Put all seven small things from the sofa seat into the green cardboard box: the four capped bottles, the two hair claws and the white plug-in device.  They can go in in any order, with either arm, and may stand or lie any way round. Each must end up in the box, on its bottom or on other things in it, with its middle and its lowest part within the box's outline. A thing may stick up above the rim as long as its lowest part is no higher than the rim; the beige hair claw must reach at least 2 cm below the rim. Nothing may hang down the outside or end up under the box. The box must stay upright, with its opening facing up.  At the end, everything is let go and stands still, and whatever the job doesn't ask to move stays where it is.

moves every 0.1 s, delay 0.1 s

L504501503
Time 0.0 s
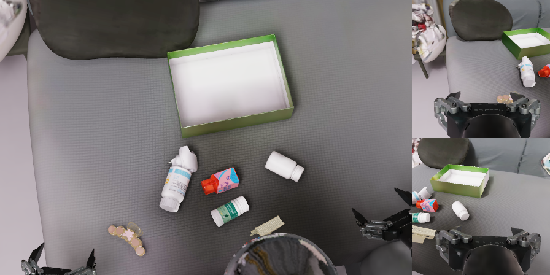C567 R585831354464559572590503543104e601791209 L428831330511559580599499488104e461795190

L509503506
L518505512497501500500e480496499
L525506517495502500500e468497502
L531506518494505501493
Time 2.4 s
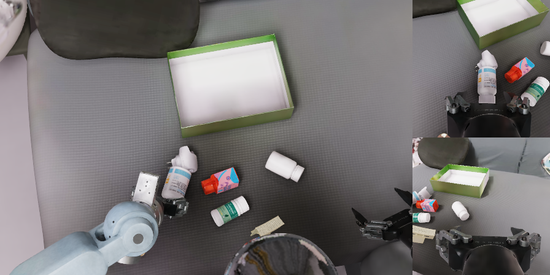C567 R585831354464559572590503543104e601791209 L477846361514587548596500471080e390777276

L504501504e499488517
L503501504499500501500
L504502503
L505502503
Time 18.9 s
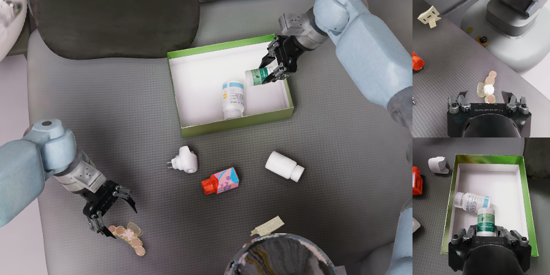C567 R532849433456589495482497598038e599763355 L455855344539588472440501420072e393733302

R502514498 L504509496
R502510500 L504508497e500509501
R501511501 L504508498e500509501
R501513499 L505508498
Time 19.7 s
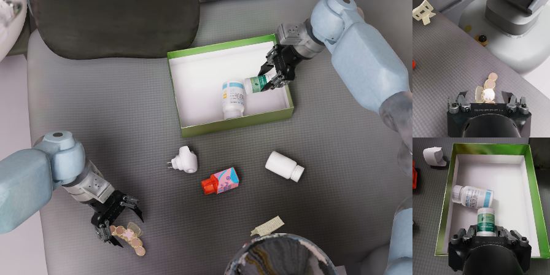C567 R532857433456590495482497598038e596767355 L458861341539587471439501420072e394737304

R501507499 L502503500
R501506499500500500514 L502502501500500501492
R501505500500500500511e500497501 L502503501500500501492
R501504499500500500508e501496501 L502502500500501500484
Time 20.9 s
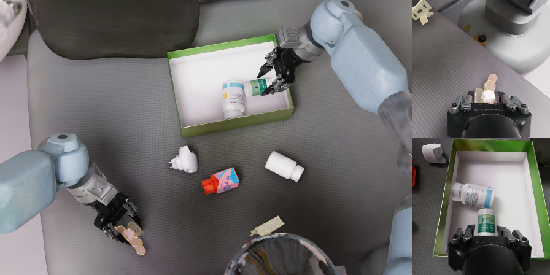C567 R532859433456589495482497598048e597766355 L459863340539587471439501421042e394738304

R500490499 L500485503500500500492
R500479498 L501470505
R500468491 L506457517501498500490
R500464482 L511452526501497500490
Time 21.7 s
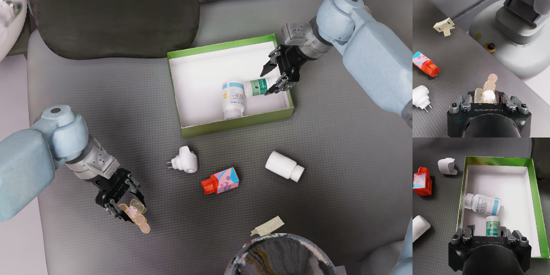C567 R533846426456589494480497598048e608761353 L462844349540587473444500417042e394732303

R500497495 L503495508500498500490
R499497495 L503496507
R500497496 L502496507500498500490
R500497496500499500500 L503495507500497500490
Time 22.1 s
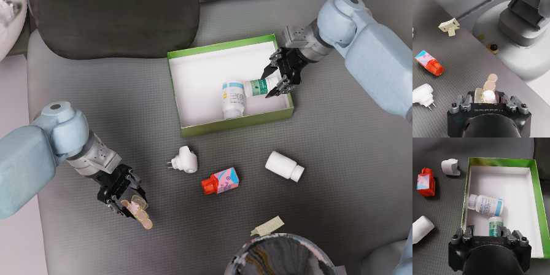C567 R533845424456589493480497598048e610760352 L463843351541587474446500416042e394732303

R499497497 L502495508
R499497498 L502496506
Re500494501 L501497504
Re500494501 L500498502
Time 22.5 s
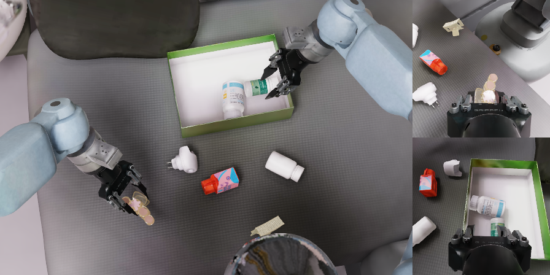C567 R533844423455589493480498598048e611760352 L464843352542587474448500415042e394732304

L500498502
L500498502
L501498502
hold
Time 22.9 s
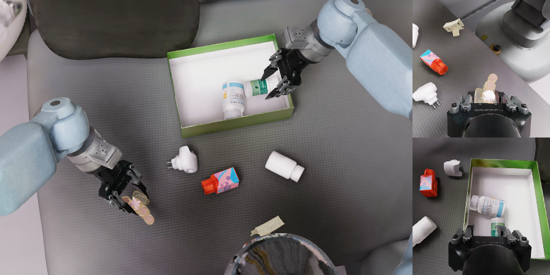C567 R533844423456589493479497598048e611759352 L464842352542587475448500415042e394732304

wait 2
R501498490500498500500 L505496513500493500490
R502495480500496500500 L510492525500487500490
R503496475499496501500 L513493532500485500490
R502497474499496501500 L513495533500484500490
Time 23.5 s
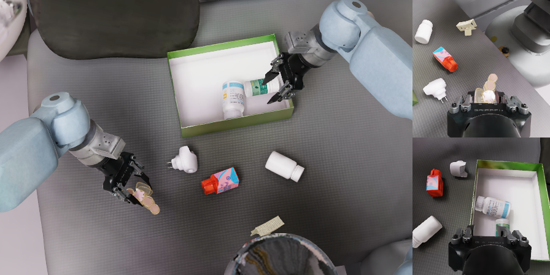C567 R534843417456589491476497597048e615758349 L468840361545587481462500408042e396732306

R502500473499496500500 L512499532500484499490
R501501473499496500500 L512501531499485499490e504513508
R501502473499495500500 L512502531499485500490e504514509
R503503473499496500500 L514501532500485499490
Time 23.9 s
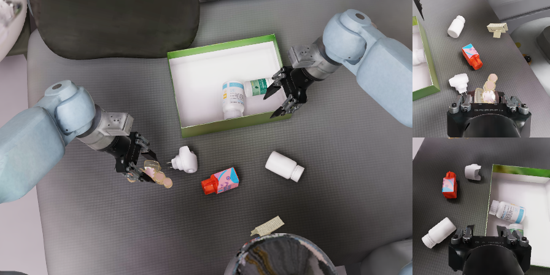C567 R535842409456589488471498596048e621757346 L472839372548587490481499402042e398734309

R502502473499496500500 L514501532500485499490
R502503472499496500500 L513501531499484499490
R502502473500495500500 L513501531500484499490
R503502473499496500500 L512502532500485499490
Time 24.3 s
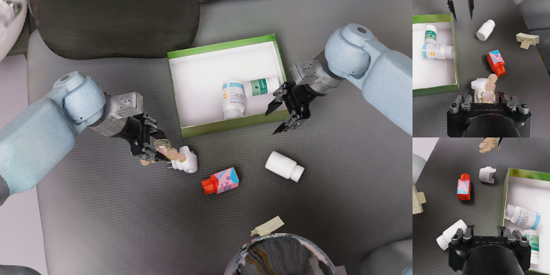C567 R536843397456589485465499594048e627757342 L479839387551586503508499400042e401737313

R502502473499496500500 L513502531500485499490
R502502473499496500500 L513501532500485500490e507515509
R502502473499496500505 L512501530499485499490e508516509
R503502473499496500505 L514501531500485498490
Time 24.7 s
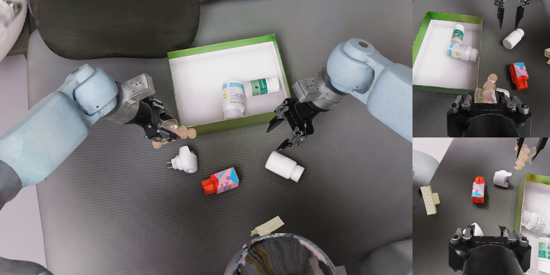C567 R536843387457588482460499592049e631757338 L485839400550586513529498404042e404741317

R503503473499496500500 L512502531500485499490
R503502473499496500500 L514501531500485499490
R502502473499495501500 L514501531500484499490
R502502473500495501500 L513501531500484500490
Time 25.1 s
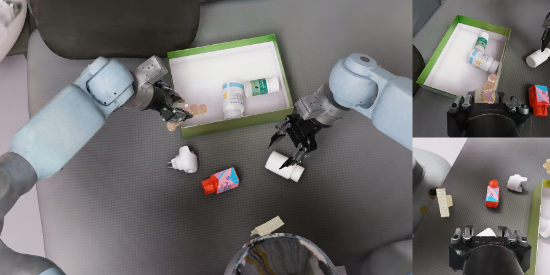C567 R537843377457588478455500589052e635756334 L490839413547585525551497414042e409745322

R503502473500496500500 L513502531500485499490e518501516
R503501472499496500500 L514501531500485499490e520498517
R503502473499496500500 L508502532500485501490
R503502473499496500500 L510501532500485500490
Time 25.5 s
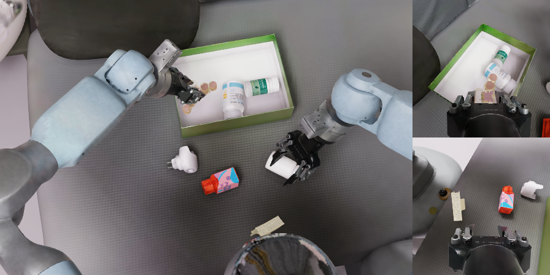C567 R538844368458588476451500587052e638756330 L495839424542585533567496426042e416747328

R502502473499496500500e507505490 L512502532501485499490
R502501474499496500500e507505490 L513502531501485499490e525503516
R502501475499496500500 L512502528500486499490e526498517
R502501479499497500500 L507501525500489501490
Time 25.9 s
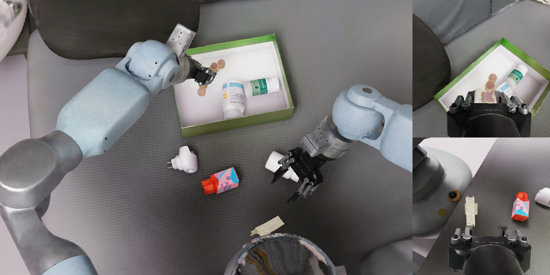C567 R539844357460587473446501584052e641756326 L502839438534584543583495444042e426751334

R502501483 L503501521500491501490
R502501490 L502502511500495500490
R501501492500499500500 L502502509500497500490e512488507
R501501491 L502502510e514484508
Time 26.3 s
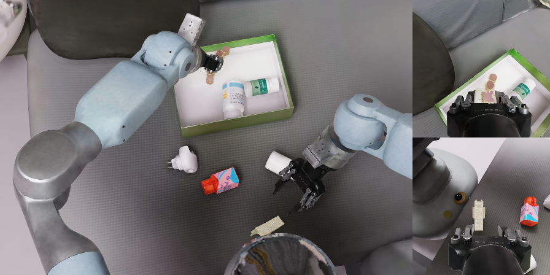C567 R540844352460587472444501583052e643756324 L504839443530584545587495451042e432751337

R501501491 L500500511501498502490
R501502493 L499500509
R501502494 L500502507e510492505
R502501494499499499500 L502502506500499500490e511490505
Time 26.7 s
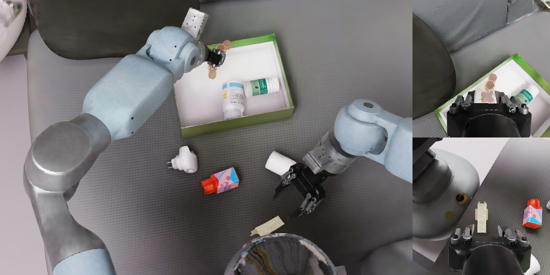C567 R540844349460587472444501583052e644755323 L505839447530584546588494453042e437747339

R501501495 L498501507
R500501495 L498500507501498501490
R500501495 L500501505
R501501497 L501502502e506494503
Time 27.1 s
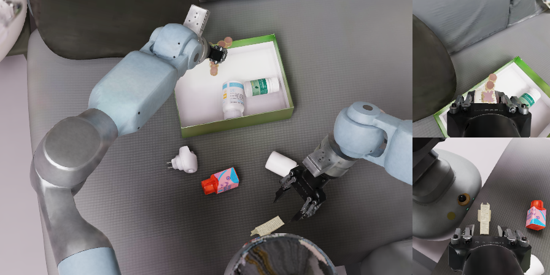C567 R540844347460587471443502582052e644755323 L505839449528584547589496455042e440745341

Le505494502
L497501501
L498500501
hold
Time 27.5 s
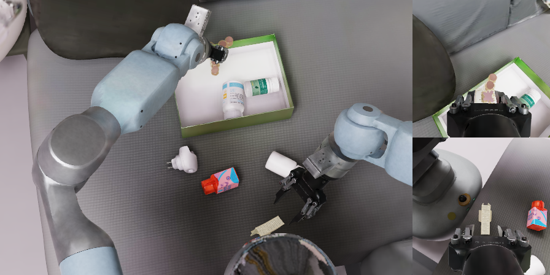C567 R540844347461587471443502582052e644756323 L506839449528584547589496455042e442745341

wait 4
R495510497500499500500 L502513500
R491520494500498500500 L503526500
R493515494 L502523497
R494513495 L499521498
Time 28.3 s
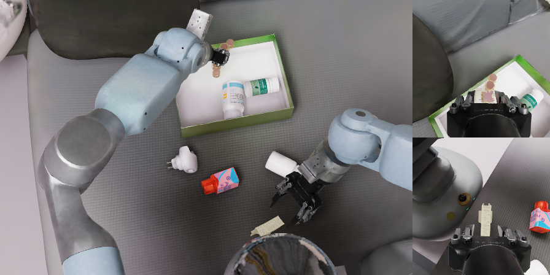C567 R538849345461587470442502581052e642757324 L507844449528583548589496455042e443747342

R493514497 L499519501
R493516494 L500523498
R496509497 L500514498
R496508497 L499511500
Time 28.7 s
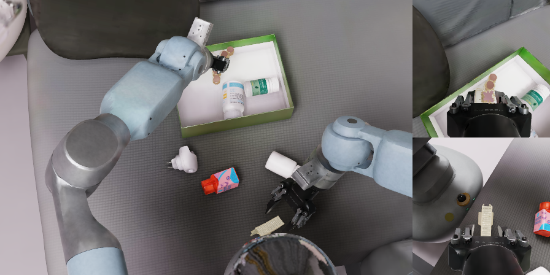C567 R536855344461587470442502581052e641760326 L507852449528584547589496455042e445751342

R496508498 L498511500
R496509497 L499513498
R497507498 L499510499
R497506498 L500508500
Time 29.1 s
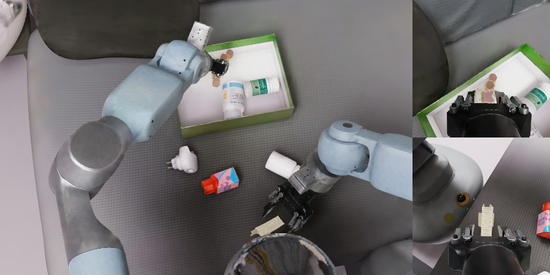C567 R535858343461587470442502581052e640762326 L507855449528583548589496455042e447754342

R497506498 L499508500
R497506499e498508499 L499508499
R498504499e499507498 L499507499
R497502499500500501492 L500506499499500500514
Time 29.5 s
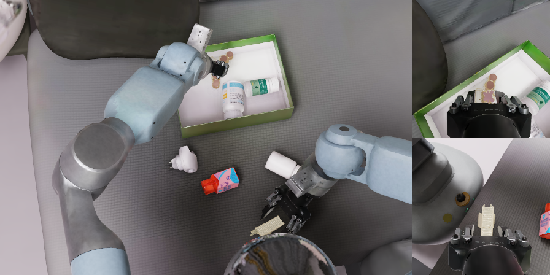C567 R534860342461587470442502581052e639763326 L507857450528583548589496455042e448755342

R497502500500500500492 L500505499500500500511
R498502500500500500484 L499504499500500500508
R499501500500500500484 L499504498e502497501
R500500500500500500484 L498503499e502497501
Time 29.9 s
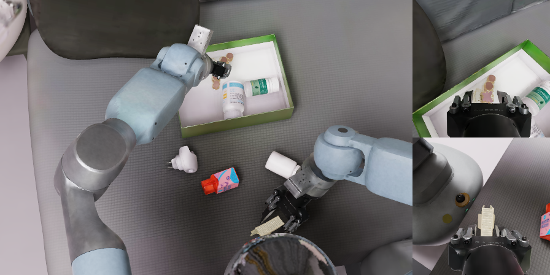C567 R533860342461587470442502581035e639764326 L507859449528583547589495455052e448755342

R500500501500500500484 L498500500
R500500501500500500484
R500500501500500500484
R500500501500500500486
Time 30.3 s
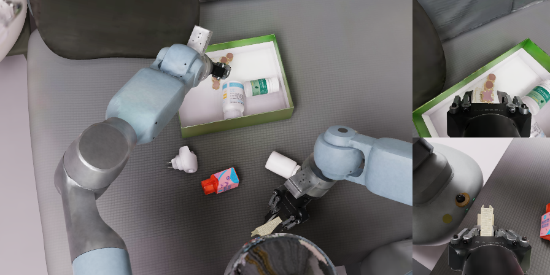C567 R533860342461587470442502581023e639764326 L507859449528583547589495455052e448755342

R500500501500500500492
R500500500501500500492
R500500500501500500492
R499483502 L499484497
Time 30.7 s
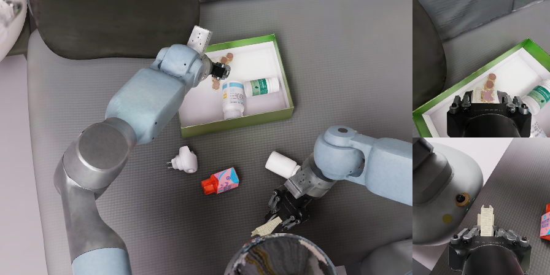C567 R533860342461587470442502581023e639763326 L507859449528584547589496455052e447753342

R500466504 L500468494
R497453516501501501490 L502460485500503500500
R498450523500502501490 L504464474500506500500
R498469518 L503481480499504500500
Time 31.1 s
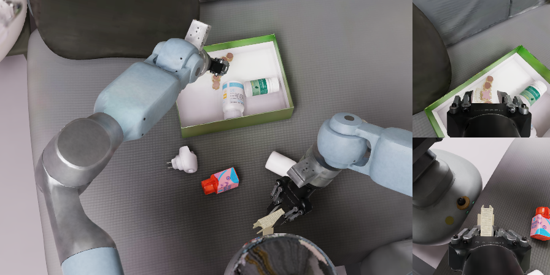C567 R533844346461587469443503582023e640760326 L505846444528584547588497452052e441746341

R499490509e501502498 L504494491
Re501505497 L504501497
L503500499
L502500499
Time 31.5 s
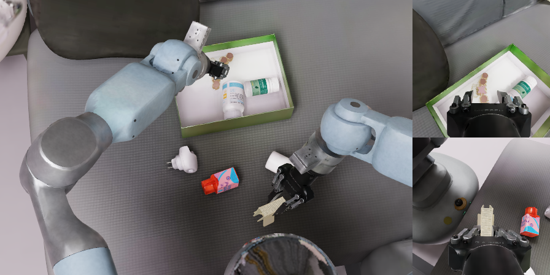C567 R533842348460587471443502582023e640759326 L506844442529584546587496451052e437743340

L502500499
L502500500
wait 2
L502500500
L502500500
hold
R500492513500502500490 L501496487500504500500
R500485525500504500490 L500492474500508500500
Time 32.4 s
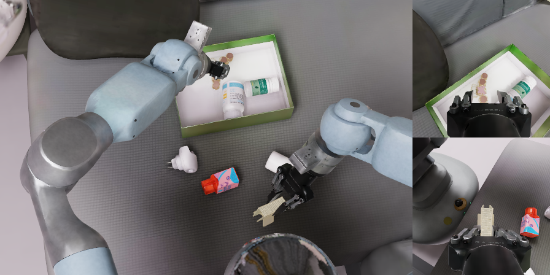C567 R533841348460587470443502582023e640759327 L506844441530584545587496450052e436742339

R500485536501505500490 L497493467500509501500
R500490537500505500490 L498497466499509501500
R500495537500505500490 L501500464499510501505
R500497538500505500490 L499500466500509501505e487481491
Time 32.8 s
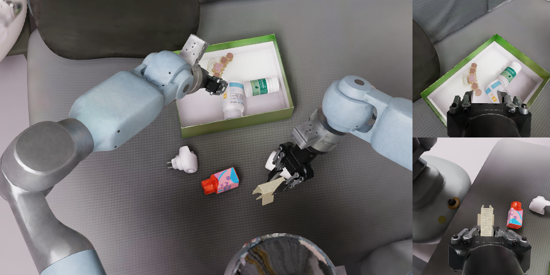C567 R533837362459587473449503586023e637759331 L505842427535585540579497439053e428736335

R501497537500505500490 L498501465500509501505e488480491
R501497538500505500490 L497501464499510502500
R501497537500505500490 L497502465499509502500
R500497537500506501490 L499501466500509501500
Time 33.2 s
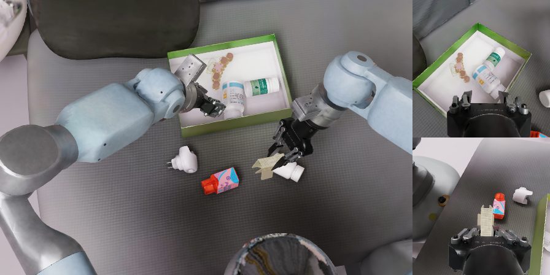C567 R533836374457587474454503589023e633759335 L505842416538585536572498430058e423731332

R501497537500506501490 L499501464500509501500
R502497537500505500490 L498501464499509501500
R501497538500505500490 L499500465499509501505e492485491
R501497538501505500490e485492514 L498500466500509501505e492485491
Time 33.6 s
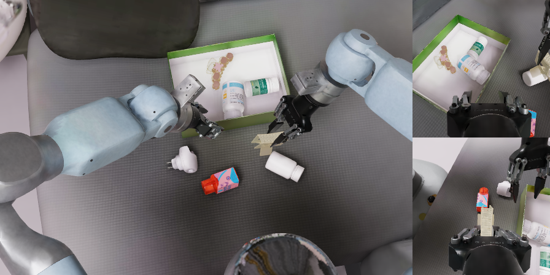C567 R533835390455586477460504592023e628759340 L504842400541586530561498421059e418726328

R502497537500505500490e485491514 L497500465500509502505
R502497538500505500490 L497501464499509501500
R502498538500505500490 L499501465500509501500
R503499537500505500490 L498502466500509501500
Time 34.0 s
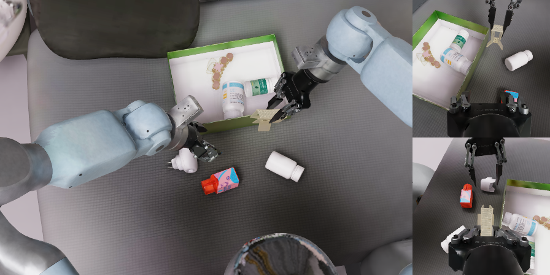C567 R534834403453586480466504594023e621758345 L503842387543587525550500413064e415722324

R502499524500504500490 L499501478499506501500
R502500520500504500490 L498502482500504501500
R501500521500503500490e488491509 L498503481501505501500
R501500522e486489510 L499505478499505500500
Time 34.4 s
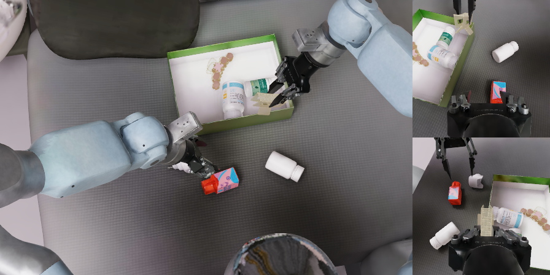C567 R533834412452586481470504595023e616757349 L502843379544587521542501409064e412720322

R504500517501502499490 L499503486499503500500
R504503513 L498504491500502500500
R502505511 L499506492
R501505509500502500490 L499507491500501500500
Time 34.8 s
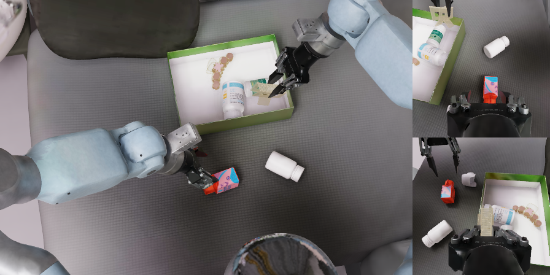C567 R534835417452586482471504596023e612755352 L502844375545587519539500408064e411720321

R502505507 L499506491
R502504507e494493504 L498505493500501500500
R501504507e494491505 L499505494
R503503508 L499506494500501500500
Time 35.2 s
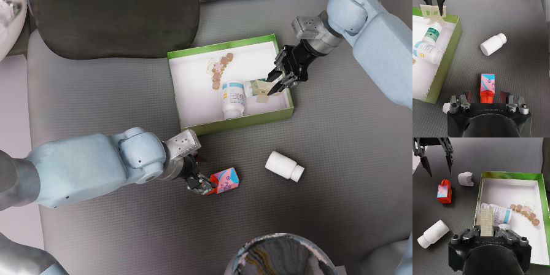C567 R534837419452586482473504596023e610755353 L502846372545587519538501408064e411721321

R502503508 L499506493
R501502506 L499504495499501500500
R501501503 L499502497
R502500501
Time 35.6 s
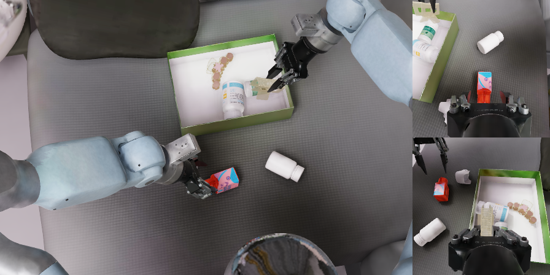C567 R534838421452586483473504596023e608754354 L502847371545587518537500407064e411722321

hold
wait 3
R501513500 L505511502500501500500
R501526500500501500490 L510521504500503500500
R501532498 L511524504
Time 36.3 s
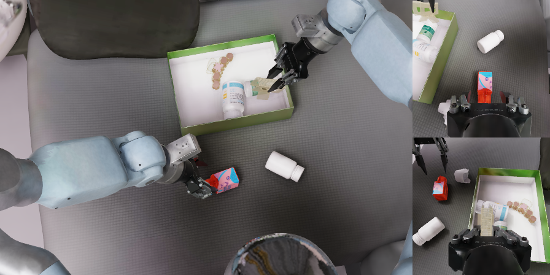C567 R534842422452586483473504596023e607756354 L504851371545587517535500406064e413724323

R501527499 L509519505
R501520501 L508515505
R501512501 L506508503e501512503
R501510501 L505507502e500511502
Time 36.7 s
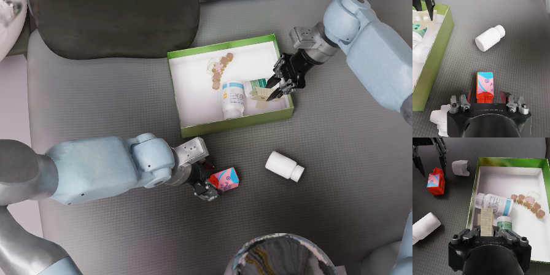C567 R535850421452586483474504596023e605760354 L507857372545588516534500406064e416729327

R500510501 L505507503
R500511500 L505508503
R500510500 L506506503
R500508501 L504505502
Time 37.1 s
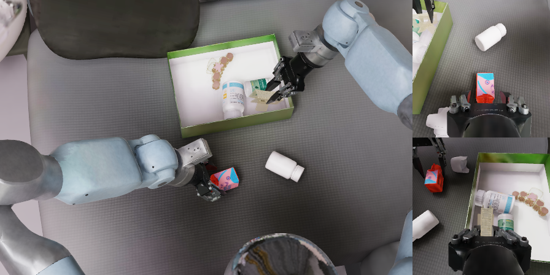C567 R535854421452586483474504596023e604761354 L508861373545588516534500406064e417732328

R500507500e497497502 L504505502
R500507500e498497502 L504505502
R502504501 L504503502
R500502502501500500514 L503502502501500500492
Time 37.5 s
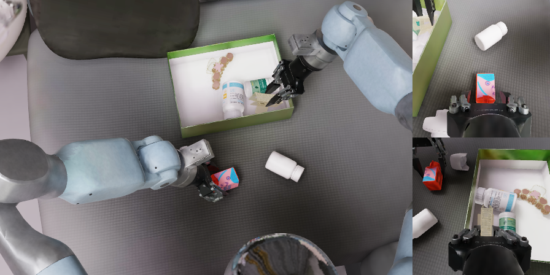C567 R535856421452586483474504596023e603761355 L509863373545588516534500406064e418733329

R500503501500500500511 L503501502501500500492
R500503500500500500508 L503501500500500500484
R500503500 L502500501500500500484
L501499501500500500484
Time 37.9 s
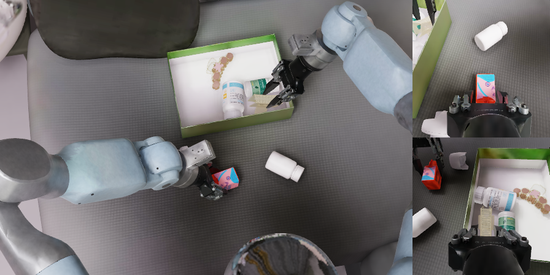C567 R535857421452586483474504596033e603761355 L509863373545588517534500406050e419734330

L501499500500500500484
L501499500500500500484
L501499500500500500484
L501499500500500500492
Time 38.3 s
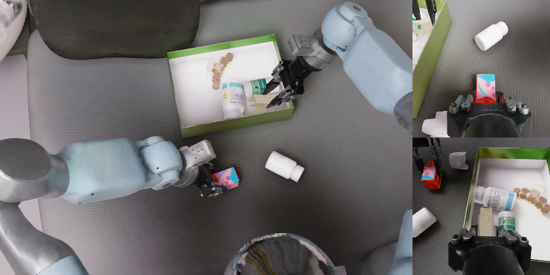C567 R535857421452586483474504596033e603761355 L509863374545588517534500406038e419733330

R500487498 L501486501500500500492
R501474497 L501472502500500500492
R504465491501506500500 L500455510
R505464482501511500500 L498448515501502499490e489474486
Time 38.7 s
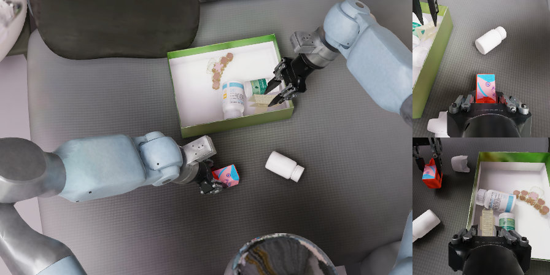C567 R536850420452586486479504598033e610758352 L509854374545588516534499406038e418729328

R507477472500511500508 L496456525501504499490e494481491
R503488470501511501508 L494469530501505500490
R501496478500506501505 L494485523501503501490
R503499476499506500509 L494492525502502500490
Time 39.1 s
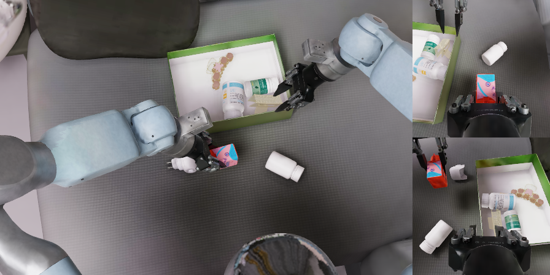C567 R540844411450586494494503600040e626754342 L508841383546588513528500404038e417722326

R505500475500511500508 L493496527501504500490
R510503469500513500513 L490496535501504500490
R507503467500513500509 L490496536500505500490
R506502467500512500513 L489497536500504500490
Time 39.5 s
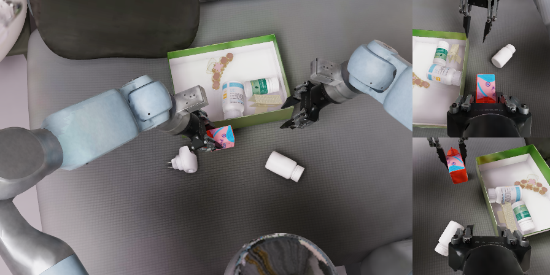C567 R543845402451587505514503599053e636754332 L506839393547588509520499402038e421723329

R507502467500512500509 L489497536501504501490e511513510
R508502468500513500513 L489497535501504501490e511516511
R508501468500512500509 L492496535501504499490
R503500479500506500506 L495497524
